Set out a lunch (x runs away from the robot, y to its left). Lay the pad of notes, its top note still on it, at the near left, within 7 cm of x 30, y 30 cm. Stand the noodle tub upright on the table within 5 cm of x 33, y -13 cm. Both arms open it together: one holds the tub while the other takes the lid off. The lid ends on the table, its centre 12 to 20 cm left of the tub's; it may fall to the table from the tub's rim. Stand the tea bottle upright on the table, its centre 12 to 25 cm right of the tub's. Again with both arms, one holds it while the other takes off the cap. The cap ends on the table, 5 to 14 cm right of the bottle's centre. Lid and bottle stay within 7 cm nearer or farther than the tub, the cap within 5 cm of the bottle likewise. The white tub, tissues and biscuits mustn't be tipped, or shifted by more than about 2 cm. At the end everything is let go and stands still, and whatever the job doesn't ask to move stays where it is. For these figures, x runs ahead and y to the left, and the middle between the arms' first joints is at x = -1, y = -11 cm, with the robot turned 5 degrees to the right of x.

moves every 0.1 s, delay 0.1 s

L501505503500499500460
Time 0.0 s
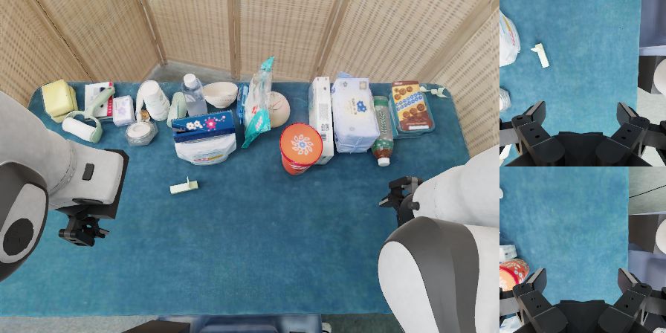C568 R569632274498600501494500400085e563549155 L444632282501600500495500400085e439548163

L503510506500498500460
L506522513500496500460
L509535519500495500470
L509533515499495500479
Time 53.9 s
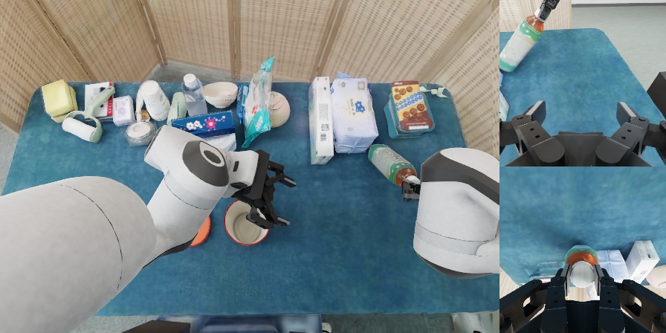C568 R603662307498583556400498500028e571540197 L534665294582555482480497402085e454546226

R500459491477505498490e457500470 L527518520499502488500
R505459489473506497490e462500480 L523517519500502490500
R509460491471506495490e471500492 L516513516500501493500
R513463495474506495490 L511510513500501495500
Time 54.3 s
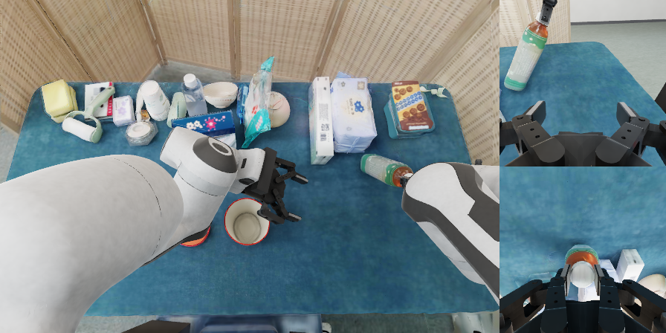C568 R600655306494593536400495498028e564540192 L541668297587546480478499403085e459550234

R513470501483505495490 L507508510500500496500
R512475506488504496490 L505507509
R511477511490504496490 L504506508
R511476513490503496490 L504507508
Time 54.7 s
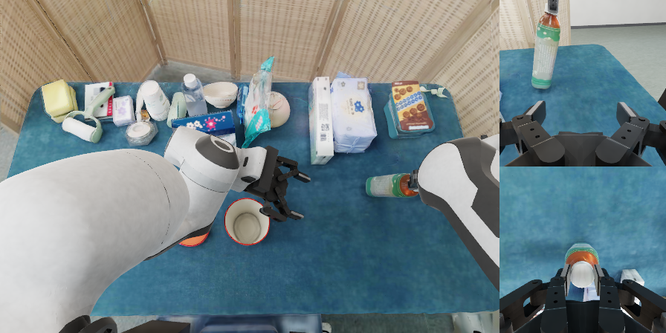C568 R600650302496599512400496501028e561540194 L542668298587544479477499403085e460552236

R511477515493503496490 L504507507
R511477515494503496490 L504507507
R511478514495502496490 L504507507
R511480513497502495490 L504507507
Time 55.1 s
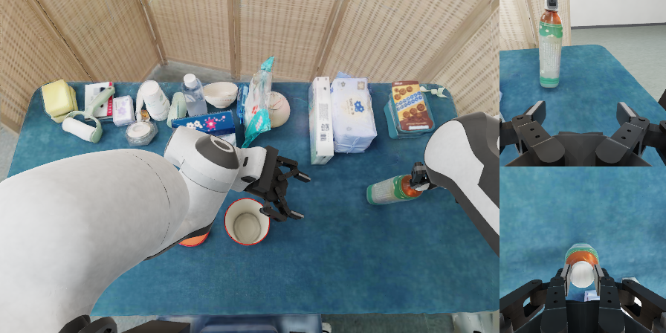C568 R600648302495600500400495502028e563540198 L542668298587544479477499403085e460552237

R511481513500502495490 L503507507
R511483512502503495490 L503507507
R510484510503503495490 L502506505
R510484509503503494490 L502503504
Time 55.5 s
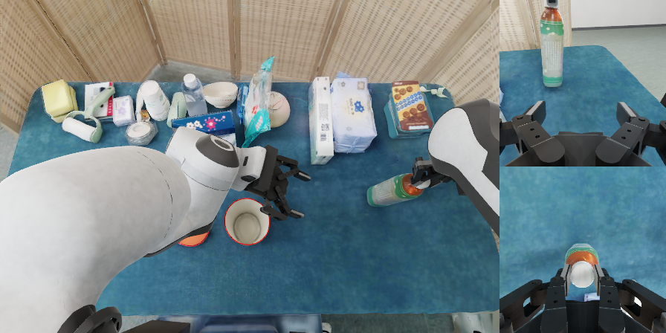C568 R600648303495600497400495502028e565540201 L543669299588543479477500403085e460553238

R510483509503502494490 L502502503
R510483509503502494490 L502501502
R510483509503502495490 L501501502
R510483509503502495490 L501502502
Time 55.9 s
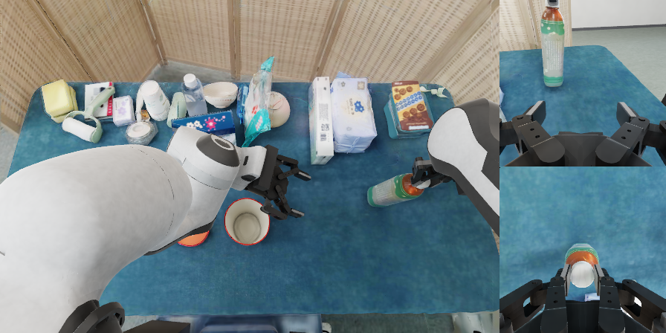C568 R600648303495600496400495502028e565540201 L543669299588543479477500403085e461553239

R510483509503502495490 L501502502
R510484509503502495490 L501502502
R510484509503502495490 L501502502
R510484509504502494490 L501502502
R510483509504502494490 L501501501
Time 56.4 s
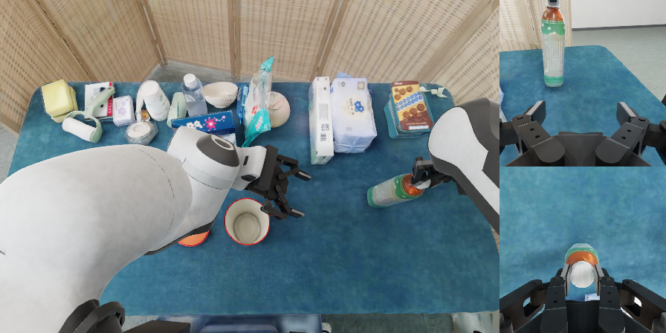C568 R601648303495600496400495502028e565540201 L543670299588542479477500403085e461553239

R510483509504502494490
R510483509504502494490
R510483509504502494490
R510483509504502494490
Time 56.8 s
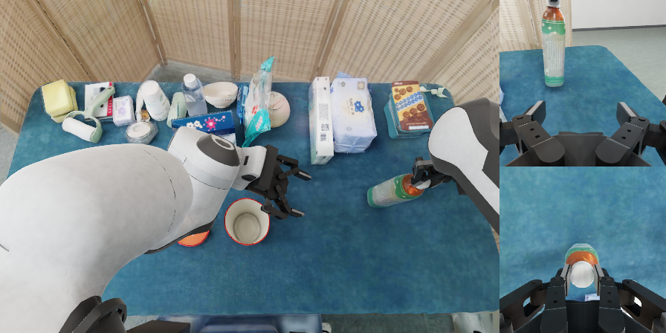C568 R601647303495600496400495502028e565540201 L543670300588542479477500403085e461553239

R508485508504502495490
R505488506503502497490
R503493503502501498490
R501498501
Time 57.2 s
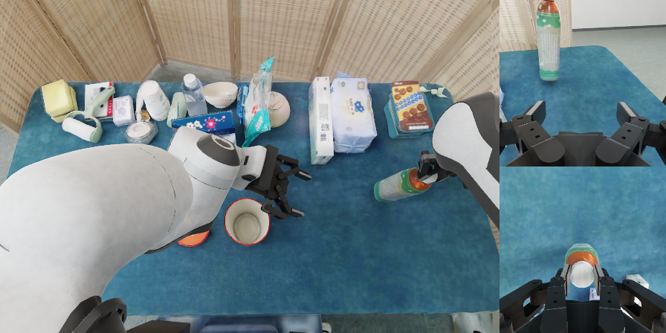C568 R603644305498600498400498504028e564540200 L543670300588542479477500403085e461553239

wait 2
R496500499
R492500498
R480500495499500499490
R469500492498500499490
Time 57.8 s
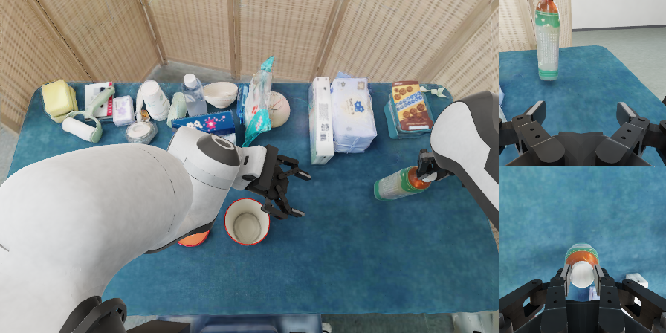C568 R602644306499600498400499504028e564540200 L543670300588542479477500403085e461553239

R459500488497500499490
R453500484496500500490
R451500482495500500490
R451499482495501501490
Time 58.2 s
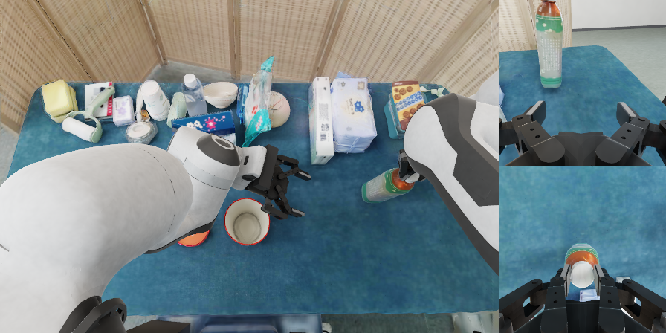C568 R591644305500600495400500503028e561540199 L543670300588542479477500403085e461553239

R451500482496501501490
R451500483496501502490
R451500483496501502490
R451500483496501502490
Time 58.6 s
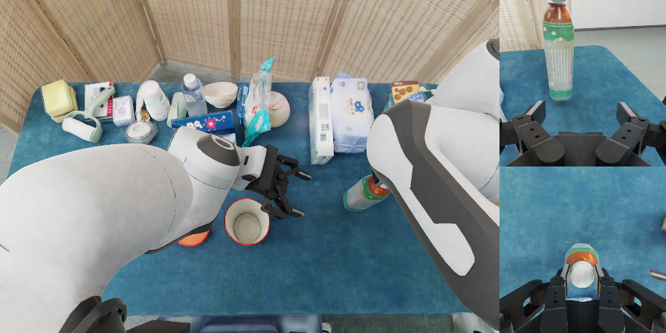C568 R577644301501600490400501503028e558540196 L543670300588542479477500403085e461553239

R452501484496501502490
R454501484496501502490
R464504485497501502490 L503502499
R473506487497501502490 L507504498
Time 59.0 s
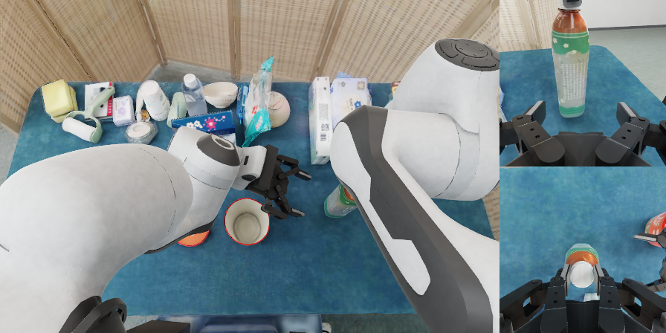C568 R564644299501599486400501503028e556541194 L543670300588542479477500403085e461553239

R484509489 L516509496
R491511491 L524514495
R495513493 L530518494
R496514495 L531521495
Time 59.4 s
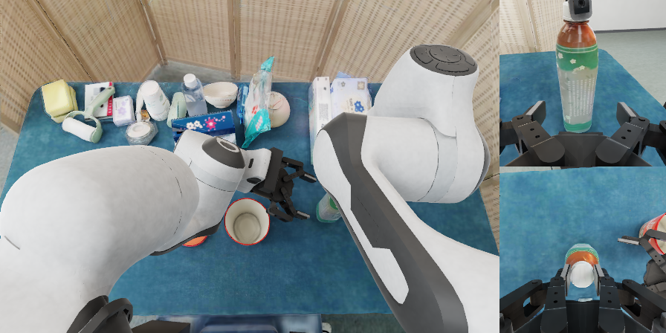C568 R560646296501599485400502503028e555541194 L547670298589540479477500403085e462554240

R496514497 L527520497501500503500
R496512499 L522518498502500503500
R496510500 L518515500502500503500
R496509501 L515513501502499503500
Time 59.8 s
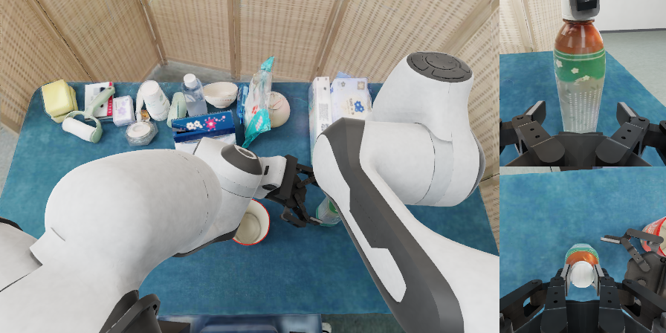C568 R560648295501599483400502503028e556541194 L555674296589540478477499403085e466557242

R496508501 L513512501501499503500
R496508501 L512511501501499503500
R496507500 L510510501501500503500
R496507500 L510510501501500503500
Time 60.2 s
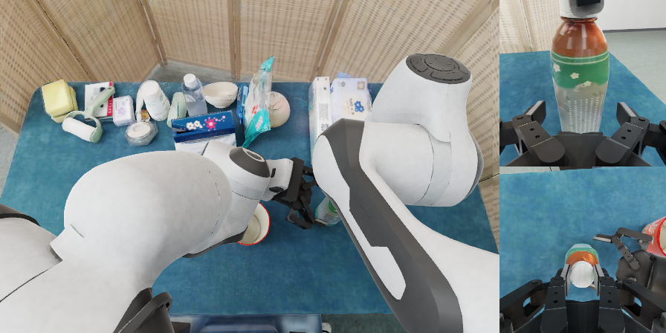C568 R560649296501599483400501503028e556541195 L559676295589540479477499403085e467558243

R496506500 L510510501501500503500
R496506500 L510510501501499503500
R496506500 L508509501501499503500
R496506500 L505508501502499503500
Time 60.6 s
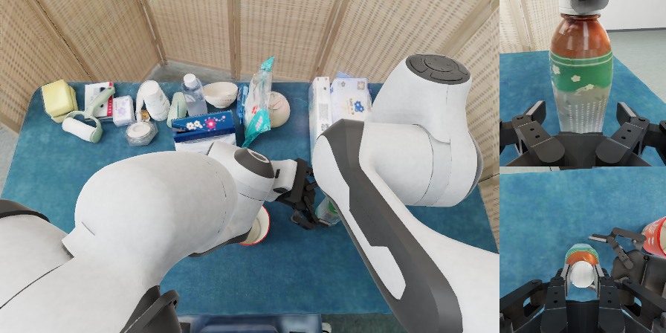C568 R560649295501599483400501503028e556541195 L561677295589540478477499403085e469559244

R496506500 L503507501502499503460
R496505500 L502506502502499503460
R496503500 L502506502501500503460
R497501500 L502506501501500503460
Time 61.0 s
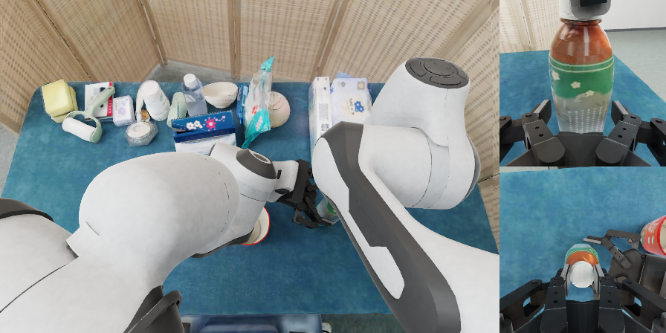C568 R560650295500599484400501504028e556541195 L561677295589541479477499403067e469560244

R498500500 L502506501501500503460
L502506501501500503460
R498500500 L502506501501500503460
R498499500 L502506501501500503460
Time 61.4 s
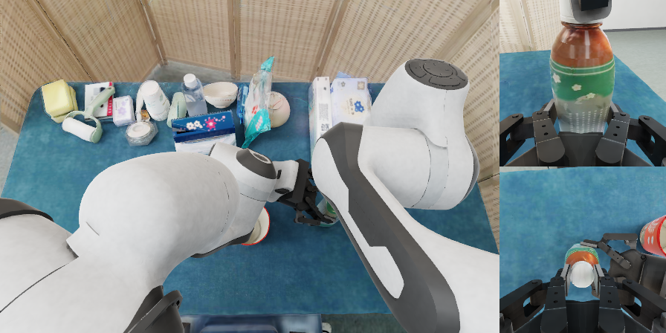C568 R560651295500599484400500504028e556541195 L561677295589541479477499403056e469560244

R498499500 L502506501
R498499500 L502506501
R497499500 L501506500
R497499500 L501506500
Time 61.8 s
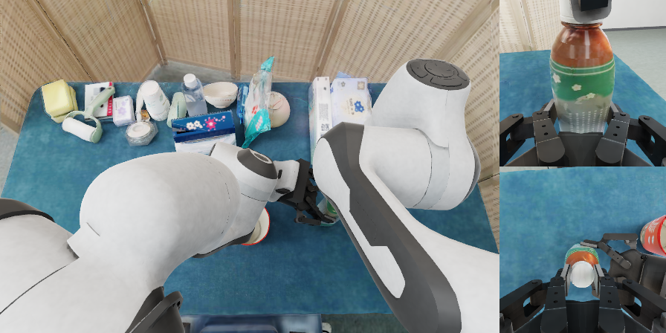C568 R560651296500599484400500504028e556541195 L562677295589541479477500403055e469560244

R496499500 L500506500
R496499500 L500506500
R496499500 L500506500
R496499500 L500506500
R496499500 L500506500
R496499500 L500506500
R496499500 L500506500
R496499500 L500506500
R496499500503499501490 L500506500
R496499500505499500490 L500506500
R496499500509499500490 L500506500
R496499499511499500490 L500506499
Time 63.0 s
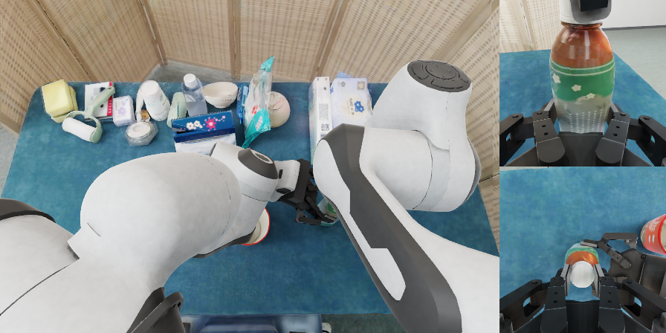C568 R560651296500599486400501504028e556541194 L562677296589541479477500403055e469560244

R496500499512499500490 L500506499
R496500498512499500490 L500506498
R496499498509494501490 L500506498
R496499498506489501490 L500506498
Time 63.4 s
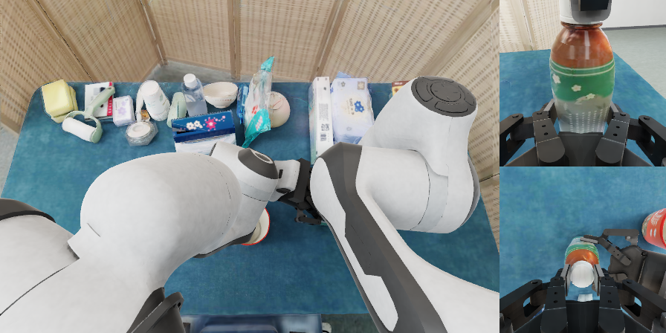C568 R560651296500600495400501505028e554541189 L562677296589542480477500403055e469560244

R496499498503481501490 L500506498
R497499498502474501490 L500506498
R496499499501470501490 L500506498
R497498499501469501490 L500506498
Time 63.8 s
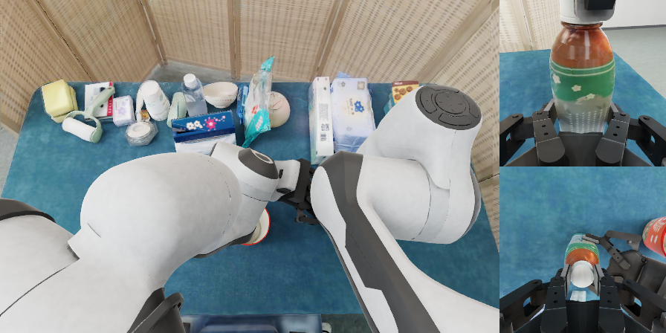C568 R560651296500600498401500490028e554541187 L562677296589542480477500403055e469560244

R496498499501468500490 L500506498
R496498499501468500490 L500506499
R496498499501460500490 L500506499
R496498499501453500490 L499506499
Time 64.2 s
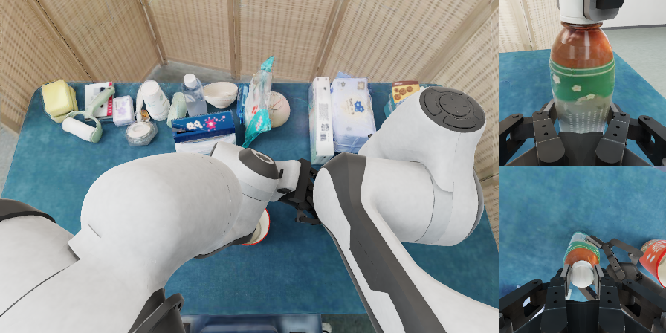C568 R560651296499600499408499461028e555541186 L562677296589542480477501403055e469560243

R496497500500439500490 L500506499
R496497500500429499490 L500506499
R496497500500422499490 L500506499
R496497500500419500490 L499506499
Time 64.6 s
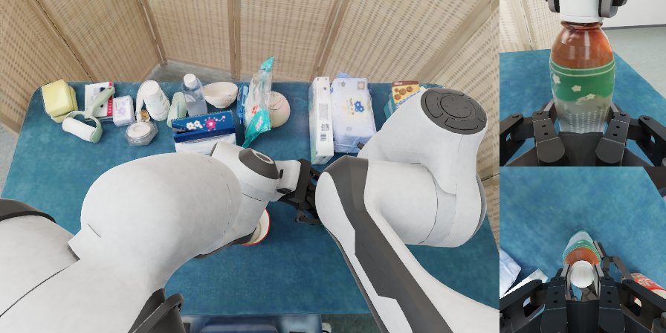C568 R561650296500600500446500416028e557541186 L562677296588542480477501403055e469560243

R496497500499418500490 L500506499
R496499500499417500490 L500506498
R496501499499416499490 L500506498
R496502499498418499490 L500506498
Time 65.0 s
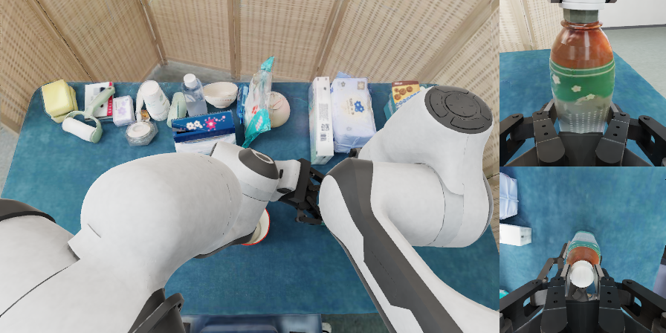C568 R560649296500600501523501403028e561540185 L562677296589542480477500403055e469560243

R496503499498439499490 L500506498
R496503499498439499490 L500506498
R496503499498433499490 L500506498
R496503499498424499490 L500506498
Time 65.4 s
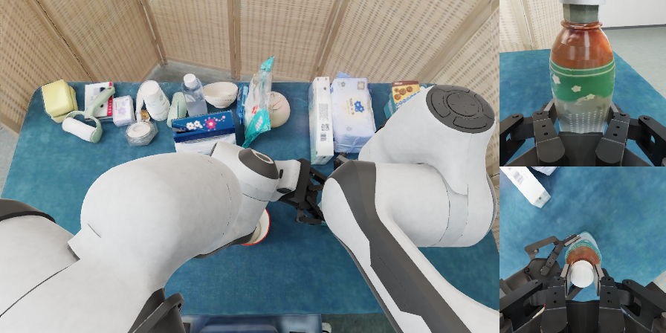C568 R560648297500600502579501439028e563540185 L562677296589542480477500403055e469560243

R496503499498420499490 L500506498
R496503498498442499490 L500506498
R496503498497464498490 L500506498
R496503499497481498490 L500506498
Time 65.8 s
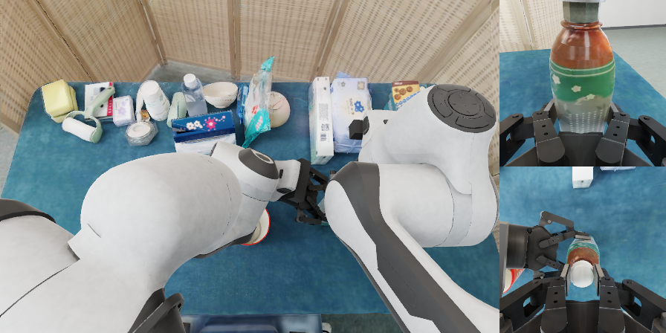C568 R560648297499600502600501501028e566540185 L562677296589542480477500403055e469560243

R496503498497489499490 L500506498
R497499498497493499490 L500506498
R497496498497495499490 L500506498
R497489498497496499490 L500506498
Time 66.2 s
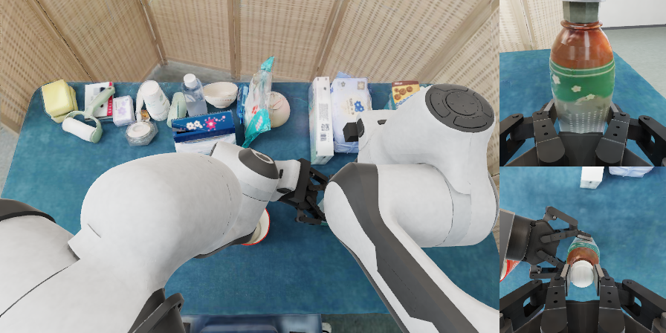C568 R560648297500600502599500511028e566540185 L562678296589542480477500403055e469560243

R497483498498497499490 L500506498
R500484497497498499490 L500506498
R504485495497499499490 L498505499
R505492494497499499490 L498505499
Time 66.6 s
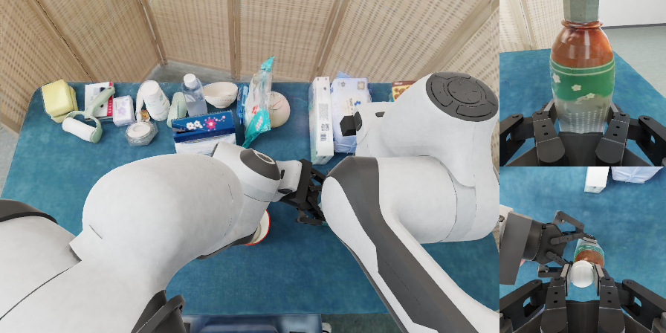C568 R558643298499600503599500513028e566540184 L562678296588542480477501403055e470560243

R506497494497499499490 L498505499
R506501493496499499490 L498505499
R506503493496499499490 L498505499
R505503494496499499490 L498505499
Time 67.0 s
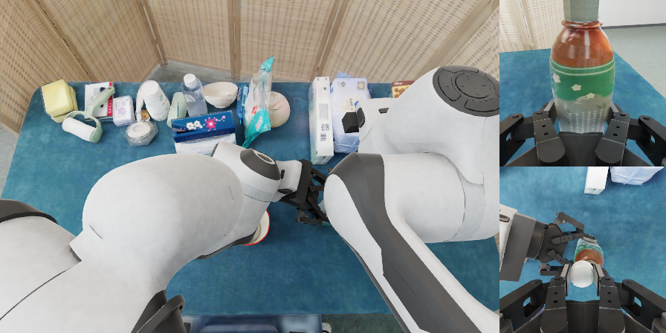C568 R558641298499600503599500513028e567541182 L562678296588542480477501403055e470560243

R505503494496499499490 L498505499
R505503494496499499490 L498505499
R505503494496499499490 L498505499
R511503494497499499490 L498505499
R517503494497499499490 L498505499
R532504494497499499490 L498505499
R545504493497499499490 L498505499
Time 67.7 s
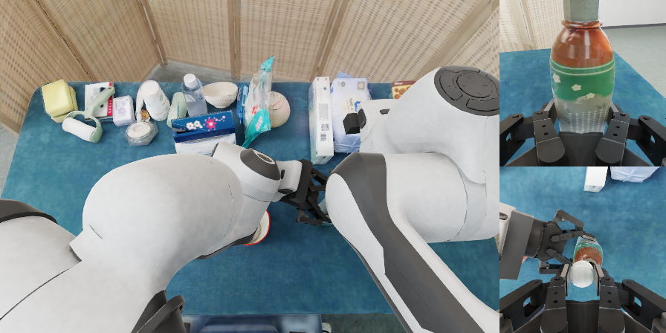C568 R559641297499600502599501513028e567541182 L562678296588542480477501403055e470560243

R540504493498499498490 L498505499
R544506492498498498490 L498505499
R546508491498498498490 L498505499
R539508492498498498490 L498505499
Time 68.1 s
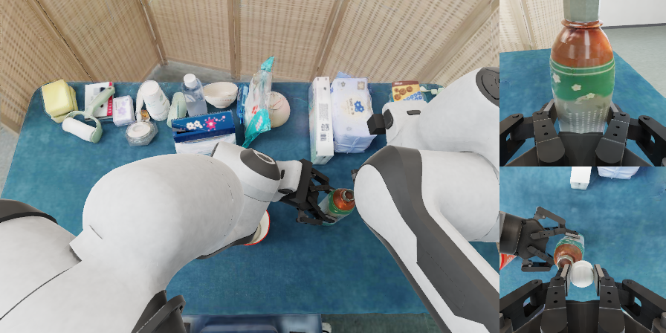C568 R569642297498600501599502512028e568541182 L562678296588542480477501403055e470560243

R540517491498498498490 L498505499
R539527491498498497490 L498505499
R537539492498498497490 L498505499499500501530
R535548495499498497490 L498505499499500501530
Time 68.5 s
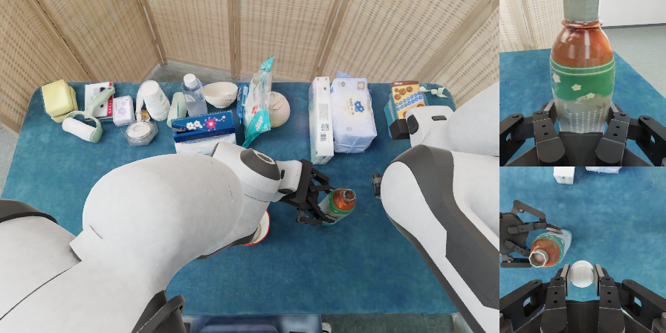C568 R579644295498600500599502512028e568541183 L562678296588542480477501403055e470560243

R528543496499497498490 L498505499499500501530
R523545497499497498490 L498503499499500500522
R521547497500497498490 L498500501499500500513
R517539498500498498490 L498498501
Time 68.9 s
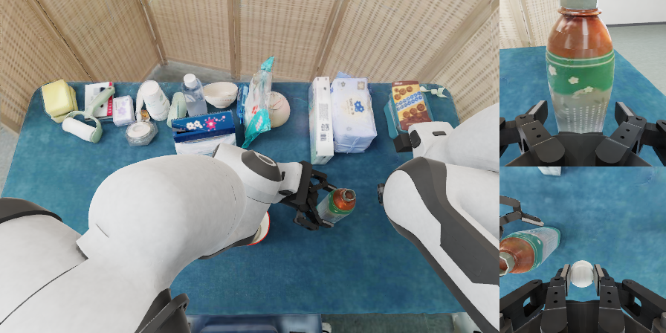C568 R585655295498600500599502512028e569540189 L562680295588543479477500403082e470560244

R514544497499498498490 L498497502
R511547498 L498497501
R510541498 L498497501
R509546497 L494495502
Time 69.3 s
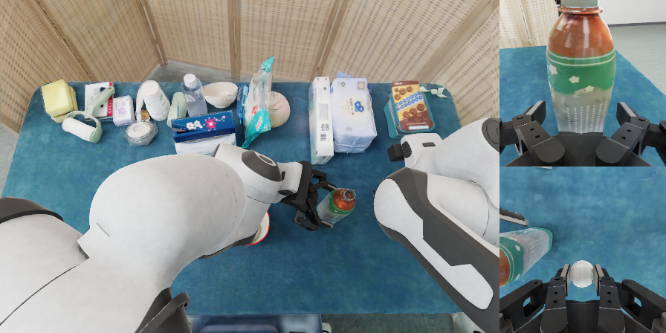C568 R587666295499600500599501512028e569540196 L562680295588543479477500403085e470560244

R508549498 L491494503
R507542498 L490493503
R506546497 L482489504
R506549498 L474484504
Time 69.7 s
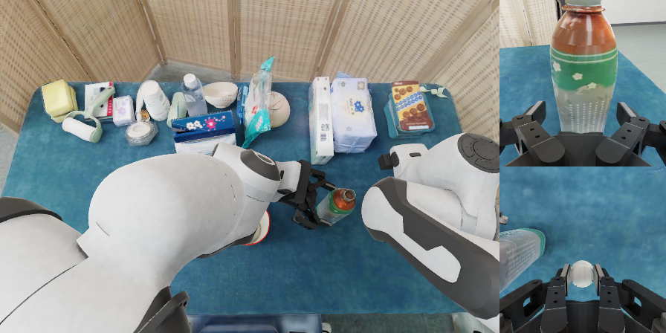C568 R588677295500600499599500512028e569541206 L562680296588544480478500402085e470560244

R505543498 L474483503
R505544497 L469478501
R504542498 L466475498498501498500
R503538498 L466475495498502498500
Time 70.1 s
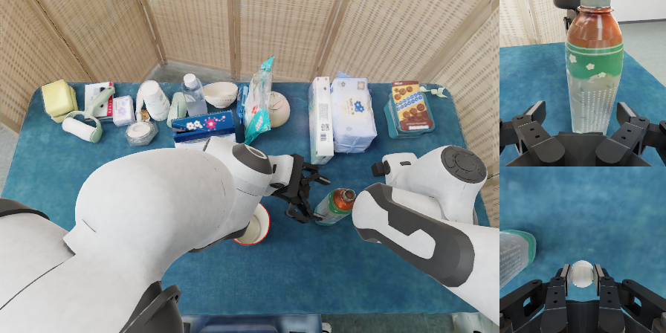C568 R589688294500600499599500512028e569544215 L557679300588545482479502402085e468559244

R502534498 L467476493497502498500
R502528498 L470477492497502499500
R503523499 L474479491497501499500
R503519500 L477481490497501499500
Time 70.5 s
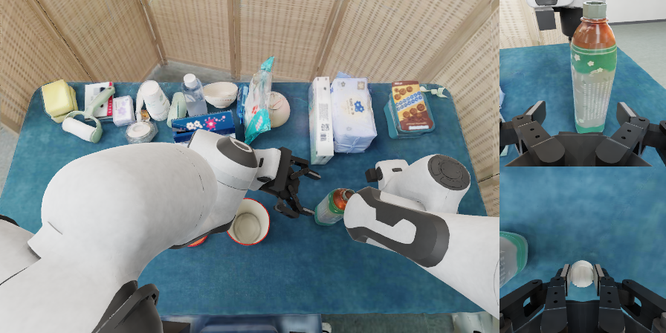C568 R588696294500600499599500512028e569546223 L550675302588544482478502402085e465557243

R504517500 L479482489497502499500
R504514500 L481484489497502499500
R505514501 L482485489497502498500
R505514501 L482485490497501498500
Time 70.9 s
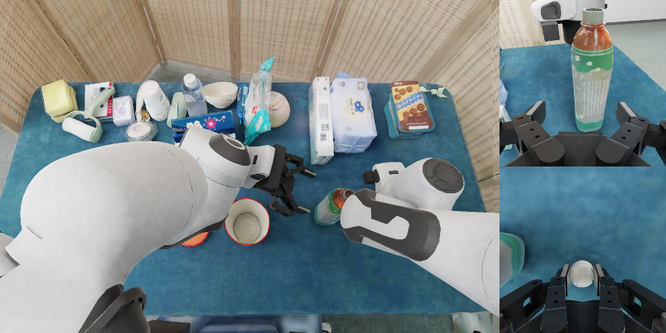C568 R588699294500600499599500512028e569547225 L547673303588545482478502402085e463556242

R504514501 L481485490497501499500
R504513500 L483486489497502499500
R504511500 L485486488497502499500
R504509500501498500514 L487487488497502498500
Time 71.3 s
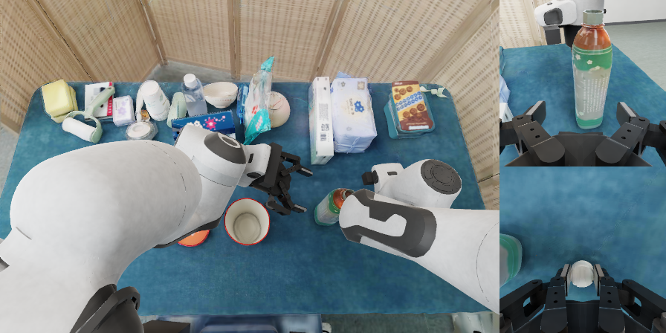C568 R588700294500600499599500512028e569548227 L545673303588544482479502402085e462555241

R504508501501498500514 L488488488497501498500
R504507500501498500514 L489488488497501499500
R504507500500498500508 L489488488497501499500
R504507499 L489488489498501499500
